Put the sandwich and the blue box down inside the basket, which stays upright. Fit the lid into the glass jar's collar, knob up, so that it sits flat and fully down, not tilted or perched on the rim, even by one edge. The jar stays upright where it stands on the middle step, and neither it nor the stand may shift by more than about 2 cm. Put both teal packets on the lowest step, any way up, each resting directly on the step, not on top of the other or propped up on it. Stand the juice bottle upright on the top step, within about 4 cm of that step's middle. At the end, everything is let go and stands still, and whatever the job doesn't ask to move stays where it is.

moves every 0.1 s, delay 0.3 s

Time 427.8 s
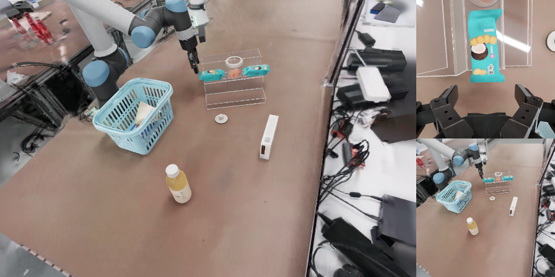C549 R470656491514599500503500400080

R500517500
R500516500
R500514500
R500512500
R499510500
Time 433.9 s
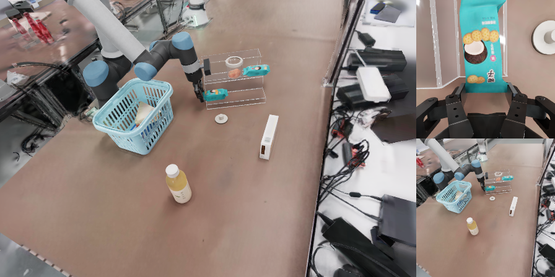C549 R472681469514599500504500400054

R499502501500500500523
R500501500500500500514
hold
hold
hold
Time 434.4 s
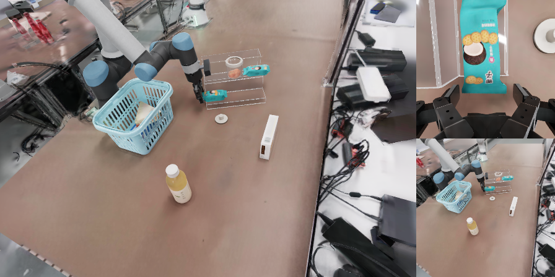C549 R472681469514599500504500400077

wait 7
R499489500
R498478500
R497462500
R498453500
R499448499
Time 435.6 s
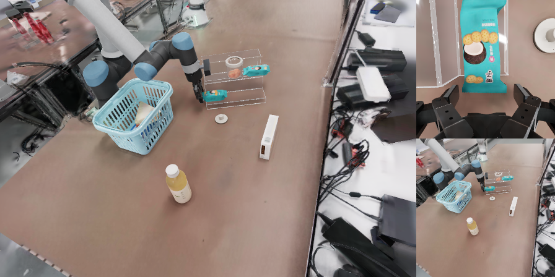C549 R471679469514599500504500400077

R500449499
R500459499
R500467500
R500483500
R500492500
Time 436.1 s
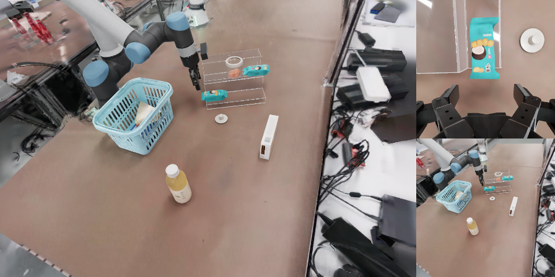C549 R471658469513599500504500400077

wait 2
R502498500
R510495499
R521491498501500501500
R534488497501500502500
R544486498501500503500
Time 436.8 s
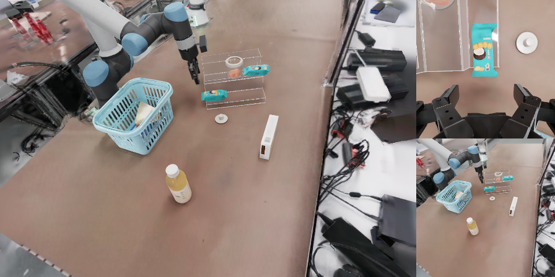C549 R472654469514599500504500400077

R553486499501500504500
R560487501501501504500
R566488504501501505500
R570491508501501505500
R572494511500500505500
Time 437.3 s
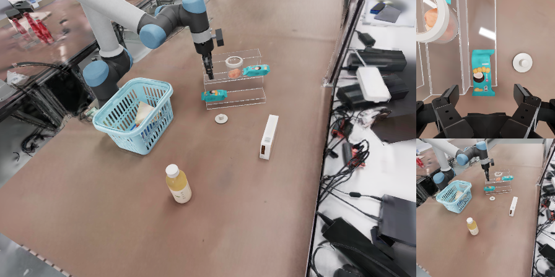C549 R492648468509600502503501400077

R571498515500500505500
R569502519500501505500
R565506522500501505500
R560510524500501505500
R554512526499500505500
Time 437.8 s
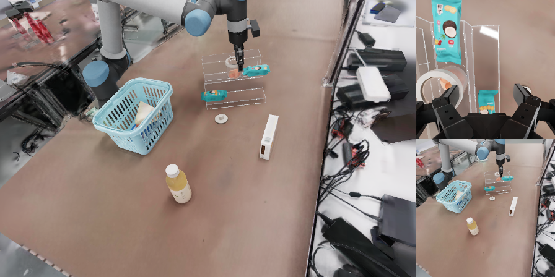C549 R524645474502600502502502400077

R547515527499500504500
R540515526499500504500
R532516524500501503500
R524514520500501503500
R517512516
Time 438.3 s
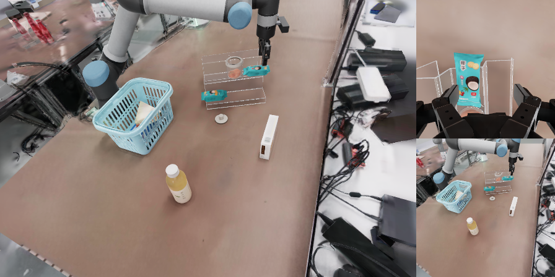C549 R548649485496600500502500400077

R510508510
R504504506
R500502502
R499501501
hold
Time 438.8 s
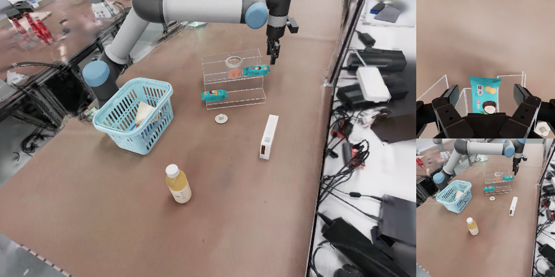C549 R555653492494600500501500400077

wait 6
R499506501500503501500
R498511500500506501500
R497515500500507501500
R497515500500507500500
R498515500500504500500
R499514499
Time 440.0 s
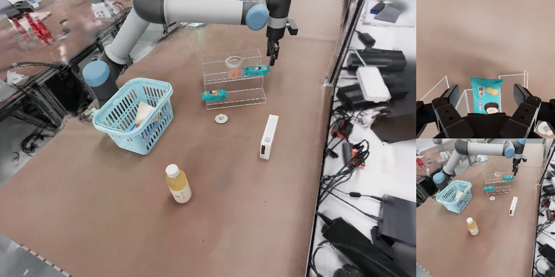C549 R554656492493600501495500400077

R499513499
R499514499
R499513499
R500511499
R500509499
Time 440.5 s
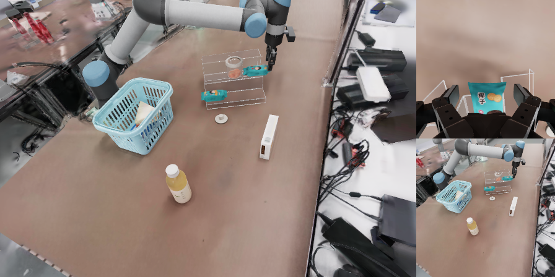C549 R553663492492600501492500400077

R500508499
R500505499
R501504499
R501503499
R501503499
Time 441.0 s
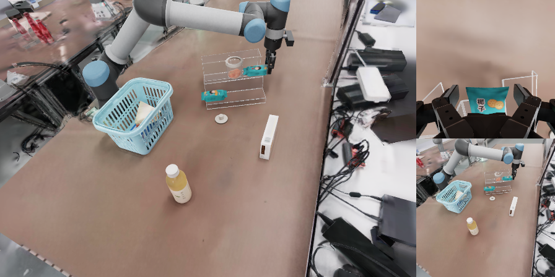C549 R553666492492600501492500400077

R501501499500501499483
R501500499500500499483
R500499499500500500464
R500497499500500500478
R500497499500501500476
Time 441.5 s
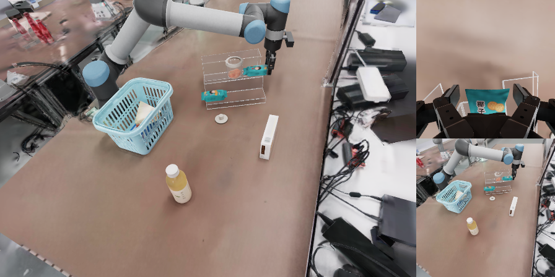C549 R553668492493600501491500400061

R500497499500500500481
R502485494500500500482
R503473489500500500482
R504468482500500499483
R503470480
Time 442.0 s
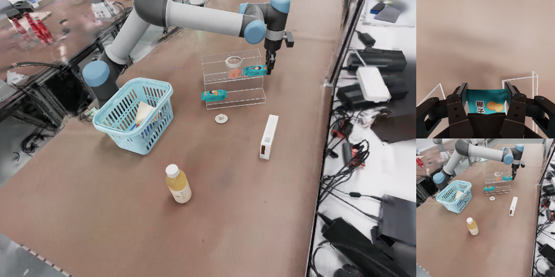C549 R553666492492600501492500400052

R502481486
R501488494
R500495499
R500495500
R500497500
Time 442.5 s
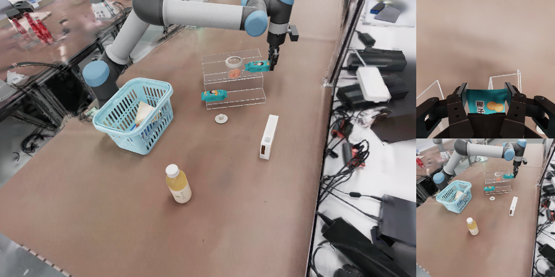C549 R555657485493600501491501400052

R500498500
hold
hold
hold
hold
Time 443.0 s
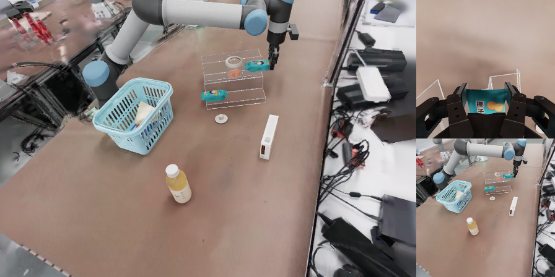C549 R555656485493600501492500400052

R500502495
R500504489
R499506485500499500490
R498507485500498500490
R496508485500496501490
R496507485500494501490
R495508486500493500490
R495511487500493500490
R495514489500495500490
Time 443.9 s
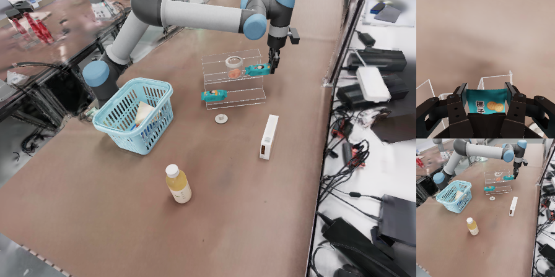C549 R554658479493600501496500400052

R497515491500496500490
R498518494
R499518496
R499519498
R498521499
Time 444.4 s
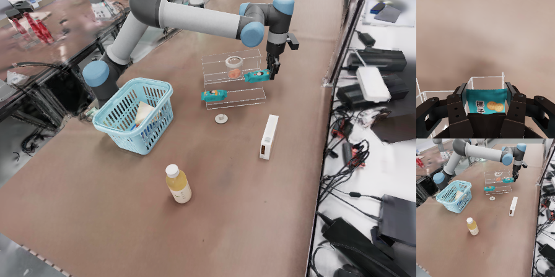C549 R552663474493600500504500400052

R499522500
R499523499
R499523499
R498524500
R498524500
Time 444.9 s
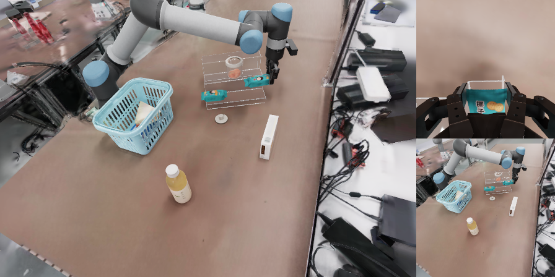C549 R553669474494600500504500400052

R498524500
R498523500
R499522500
R499518500
R498516500
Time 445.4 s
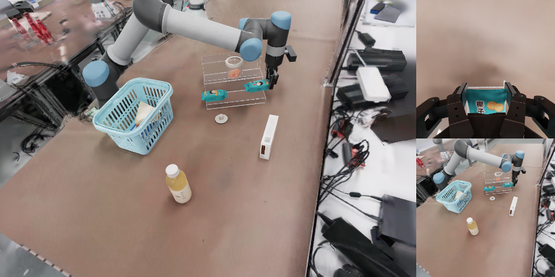C549 R552676474494600500504500400052

R498513500
R498512500
R498510500
R499508500
R499508500500500501524
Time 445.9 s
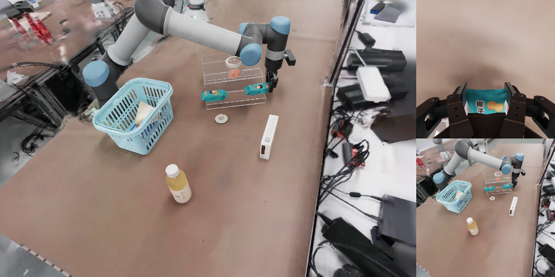C549 R552680474494600500504500400052

R499507500500500501524
R498507500500500501524
R499505500500500501514
R501489500
R502473500
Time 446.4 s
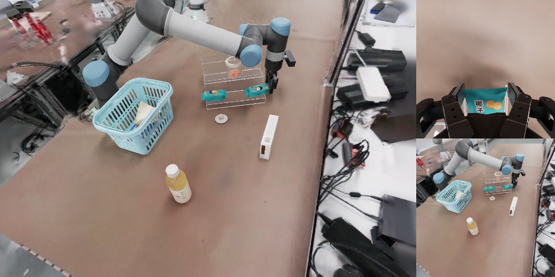C549 R552681474493600500504500400067

R499464499500502500467
R496464497500504499467
R496476497500504499470
R498487498500502499485
R500496500
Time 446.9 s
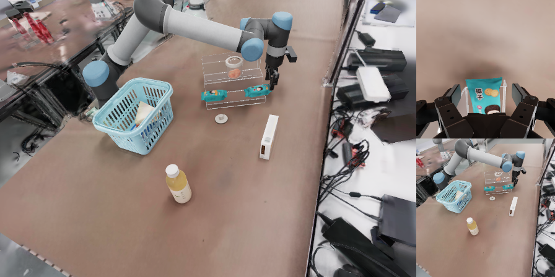C549 R552672473492600500502500400058

R500496500
R500495500
R500496500
R500497500
hold
hold
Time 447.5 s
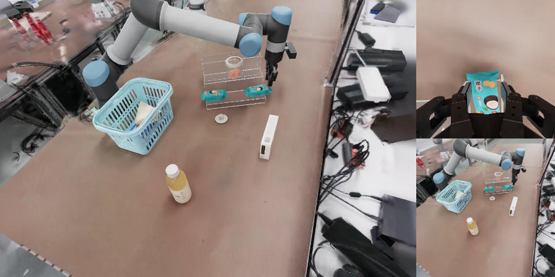C549 R551670473493600500501500400042

hold
R497500496500502500500
R490501487499508500500
R478502474499516499500
R464504462499524498500
R451506454499530498500
R440508452498534498500
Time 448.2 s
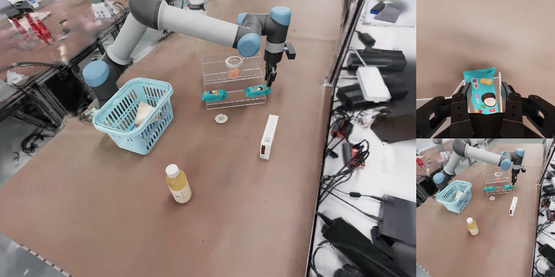C549 R549670470493600500495500400042

R432509454498537498500
R426510459498538497500
R425511466499537497500
R428510474499533498500
R436510482499529498500
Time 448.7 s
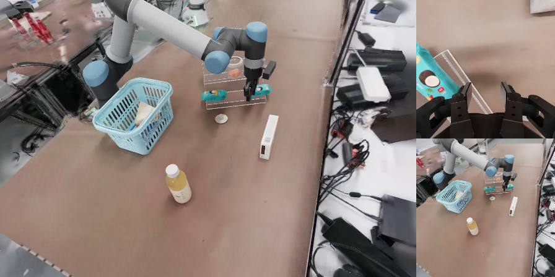C549 R521674448497600501443498418042

R450508488499522499500
R468505493499514499500
R486502497500506499500
R497501499
hold
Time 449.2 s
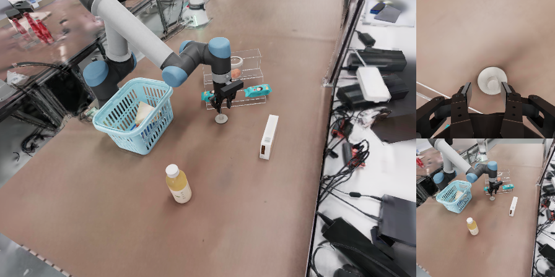C549 R495678440499600500414499448042

hold
hold
R500505501
R499510502
R498515502
R499516502
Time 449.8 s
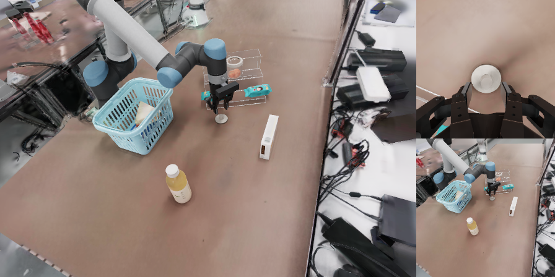C549 R494678440500600500414500450042

R499517502
R499516502
R499515502
R499512501
R499510501
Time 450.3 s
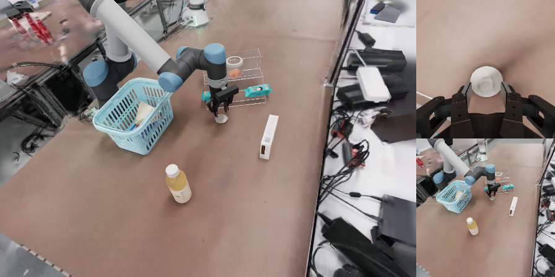C549 R494683440501600500414501450042

R499509501
R499507501
R499506501
R499504501
R499504501
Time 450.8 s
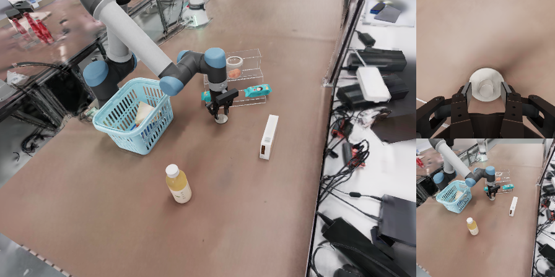C549 R494687440501600500414501450042

R499504501500500501482
R499503501500500501482
R500502501500500501465
R500500501500500500480
R500500501500500500478
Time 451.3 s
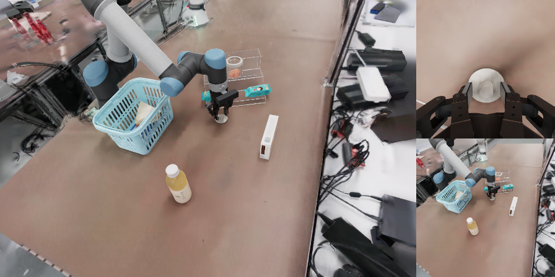C549 R493688440500600500413500450026

R500500500500500500481
R500499500500500500481
R500498500500500500481
R500486502
R501474503
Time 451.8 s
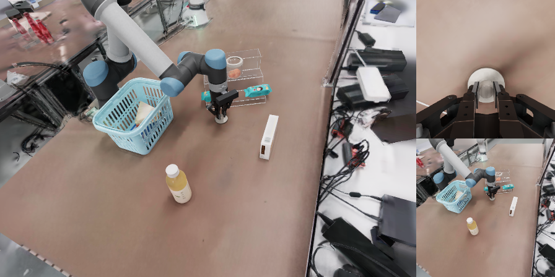C549 R493688440500600500414500450020

R505457511
R509450518
R512445524
R512445525
R511445525
R511444525
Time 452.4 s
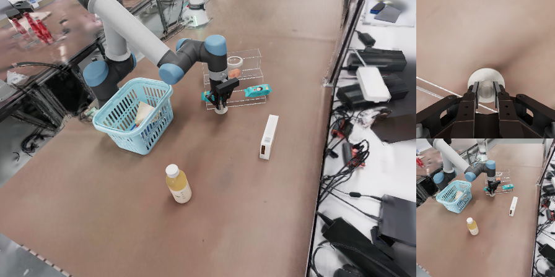C549 R495672446499600500414500450020

R511445524
R511446524
R509456520
R507464516
R504480508
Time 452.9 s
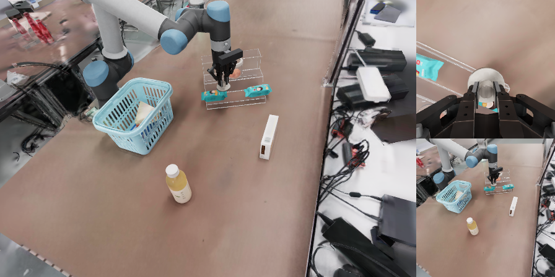C549 R499651456499600500414499450020

R502489503
R501496500
R501496500
R500497500
hold
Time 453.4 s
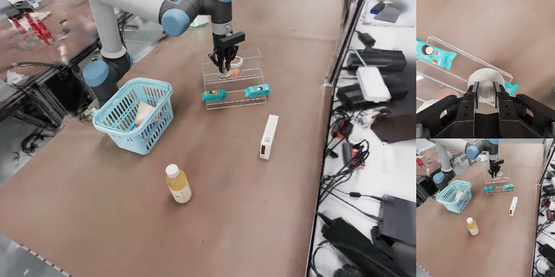C549 R501640461500600500414500450020

hold
hold
R509500517
R528499559
R541499600
R536501598
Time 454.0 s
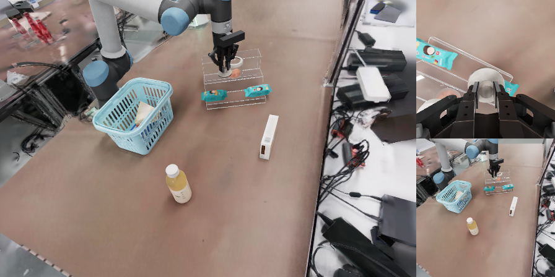C549 R502640462500600500413500450020

R517503556
R504503516
R500502500
R500502500
R500502500
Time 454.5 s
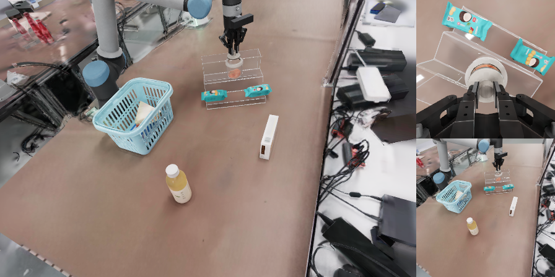C549 R513639493500600500414500450020

R500502500
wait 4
R500503499
R500504499
R501505499
R501505499
R501505499
R500505499
R501504500
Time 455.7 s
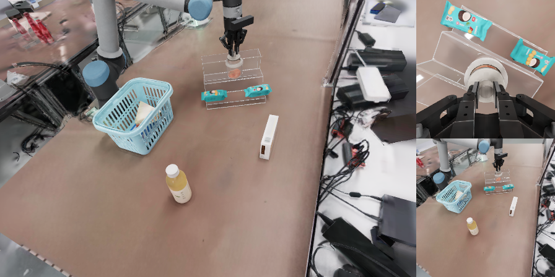C549 R513641492500600500413500450020

R500503500
R500503500
R500502500
R501502500
R501503500
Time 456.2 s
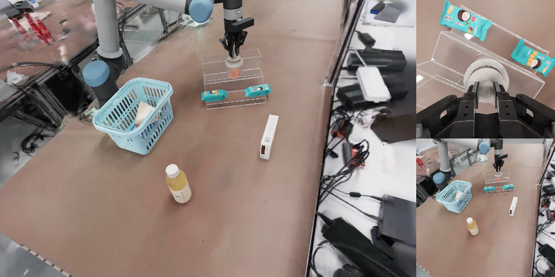C549 R513642492500600500413500450020

R500504500
R500503500
R500502500
R501502500
R501502500
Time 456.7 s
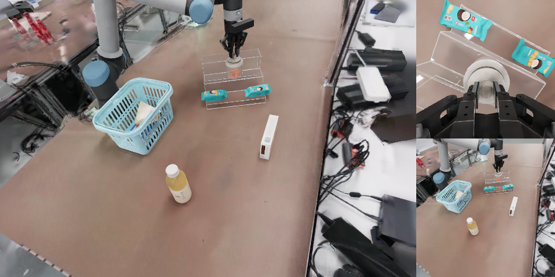C549 R513643492500600500413500450020

R500503500
R500503500
R500503500
hold
hold
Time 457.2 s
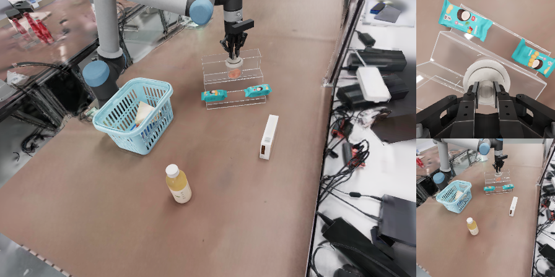C549 R513644492500600500413500450020

hold
R500501500500500500523
R500500500500500500523
R500500500500500500523
R500500500500500500513
hold
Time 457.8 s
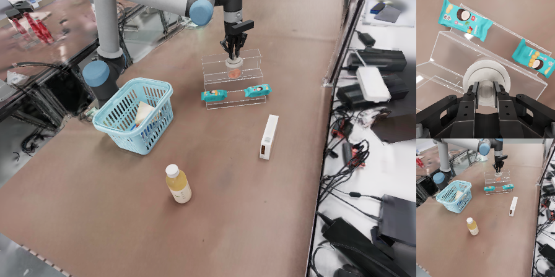C549 R513645492500600500413500450029

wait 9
R500499500
hold
R500488499
R500477499
R499472496499501500540
R497474493498503500540
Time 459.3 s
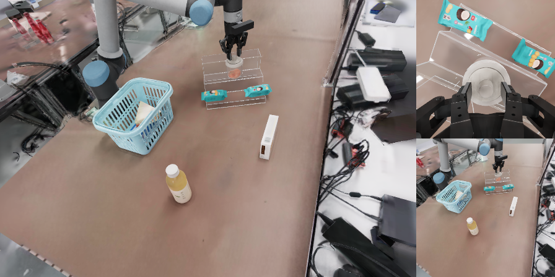C549 R513644492500600500413500450042

R498483493498503500540
R499490496499502499528
R501496499500500499516
R501496500
R501496500
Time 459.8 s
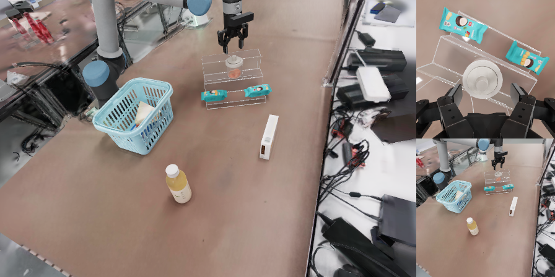C549 R513636490499600498412498452081

R500497500
R500498500
hold
hold
hold
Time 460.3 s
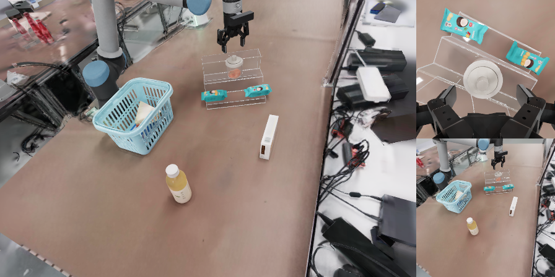C549 R513635490500600498412499452085

R500501492499502500500
R501507469495509502500
R501516436490518504500
R498525402485528506500
R490530376482535506500
R479532356478540507500
R465532345475543508500
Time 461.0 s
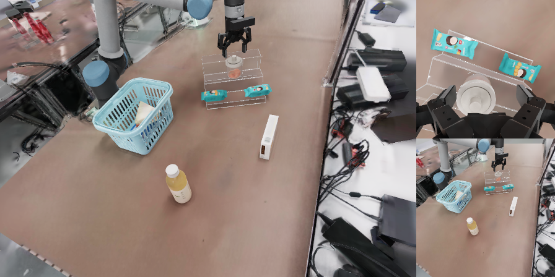C549 R513638476496599491407493465085

R473522399483528506500
R464520399483528506500
R452519390480531506500
R456518402482527506500
R451515411482525506500
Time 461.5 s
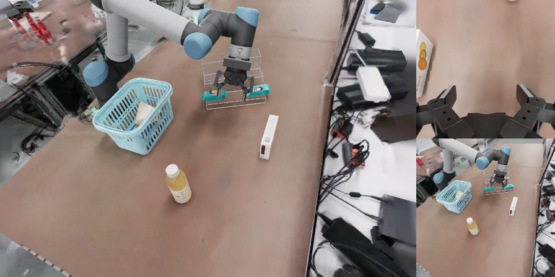C549 R503650418475591467405482524085

R444513412481525506500
R424515390475532507500
R431511411479526507500
R446509436484519506500
R465507461490511504500
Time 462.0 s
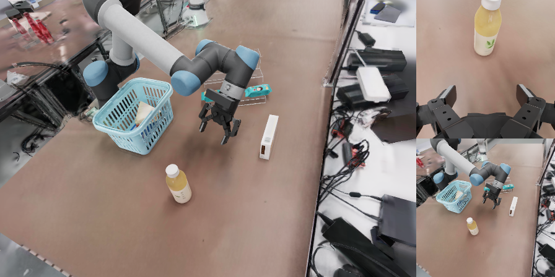C549 R477656369448574457429491570085

R484505483496505502500
R496504496
R500504500
R500504500
R500504500
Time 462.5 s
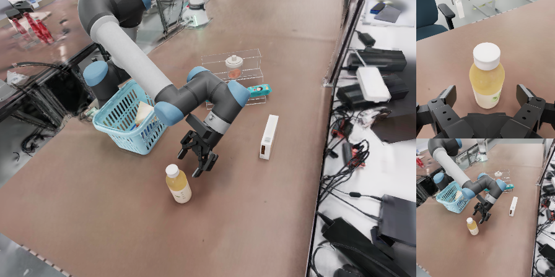C549 R463657352437564457443500582085

R500504500
R500503500
hold
hold
hold
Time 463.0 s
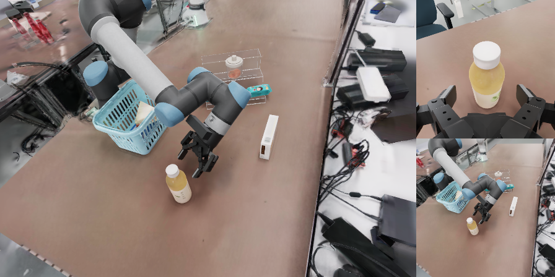C549 R463658352437564457443499582085

hold
R496504498
R492507496
R489511494
R489511494
R489511494
R488511494
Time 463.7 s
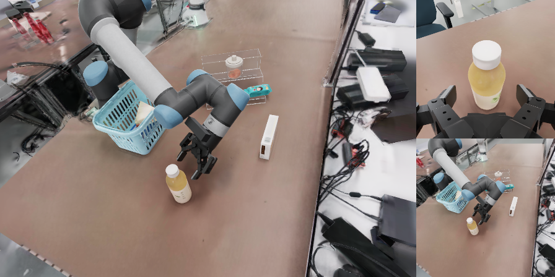C549 R461660350437564457443500582085

R488511494
R488512494
R489511494
R490510494
R492507496
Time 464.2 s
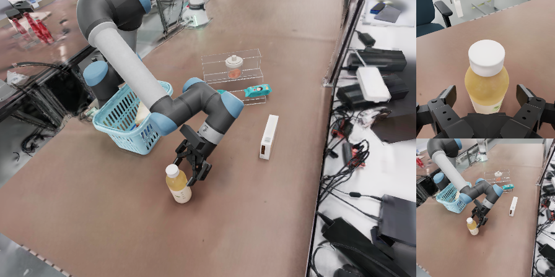C549 R457665347437565457443500582085

R494506497
R495504499
R496504499
R497502500
R498501500
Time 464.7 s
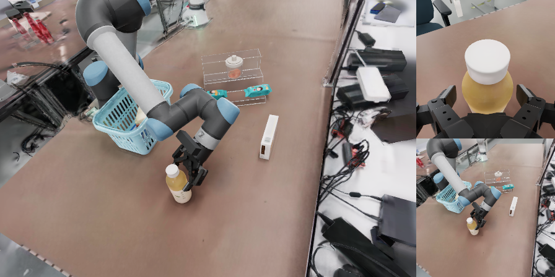C549 R454668345437565457443500582085

R498501501500500500483
R498501500500500500483
R499500500500500500469
R500498500500500500483
R500498500500500500480
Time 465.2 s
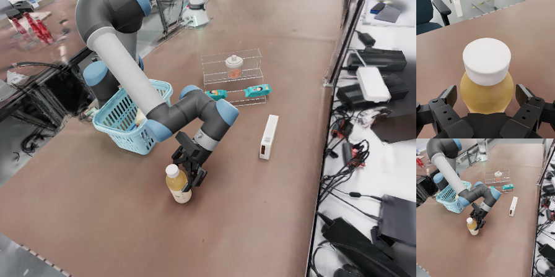C549 R453669345437564457443500582068

R500498500500500500485
R500498500500500500480
R500497500499500500480
R501483501499500500480
R501470501
